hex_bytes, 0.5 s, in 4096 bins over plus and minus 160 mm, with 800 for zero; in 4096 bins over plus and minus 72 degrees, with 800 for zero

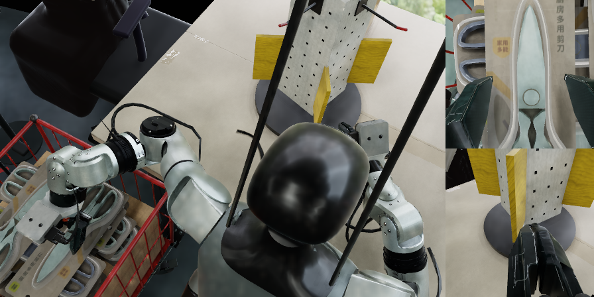R 224 706 472, -24 18 95, 97 1 24, 0. L -299 804 286, -24 86 -45, -88 0 48, 60. Camera 870, 0 86 52, 100 0 0

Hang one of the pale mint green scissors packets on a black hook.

800800800800800800FFF7A58018738188017F043D
